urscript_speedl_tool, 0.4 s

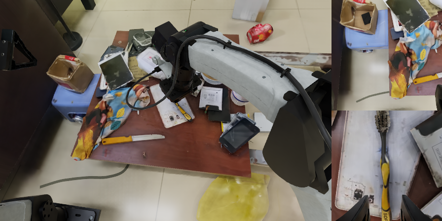R 7 492 323, -10 98 14, 83 0 56, 32. L -331 253 267, 5 89 45, 99 0 -12, 98. Camera 561, -5 87 48, 100 6 0

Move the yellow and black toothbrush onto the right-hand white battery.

speedl(in_tool([0.025, -0.004, 0.037, -0.01, 0.02, 0.00]), a=5) # right
rq_move(170) # right
speedl(in_tool([0.000, 0.000, 0.000, 0.00, 0.00, 0.00]), a=5) # left
rq_move(0) # left
